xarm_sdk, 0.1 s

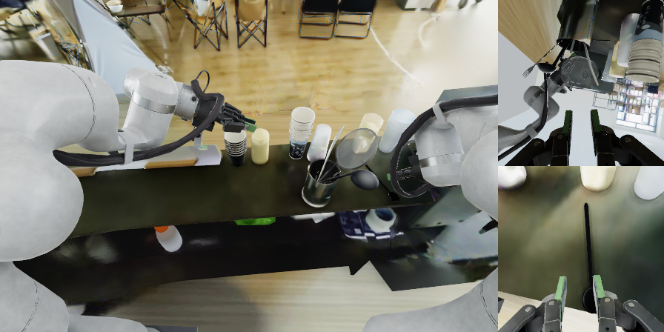R 549 -488 113, 46 22 -86, 35 -94 -5, 36. L 560 22 338, 2 -89 -45, 96 13 -23, 26. Camera -5 -6 868, 61 4 -79, 4 -100 -2
right.set_servo_cartesian([549.2, -487.7, 112.9, -176.4, -30.2, 18.5])
right.set_gripper_position(339)
left.set_servo_cartesian([560.2, 22.1, 337.7, -153.0, 59.5, 121.7])
left.set_gripper_position(245)

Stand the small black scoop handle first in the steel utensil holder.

right.set_servo_cartesian([557.1, -497.0, 86.5, -180.0, -29.9, 21.7])
right.set_gripper_position(337)
left.set_servo_cartesian([548.1, 51.7, 345.9, -151.8, 58.1, 120.8])
left.set_gripper_position(238)
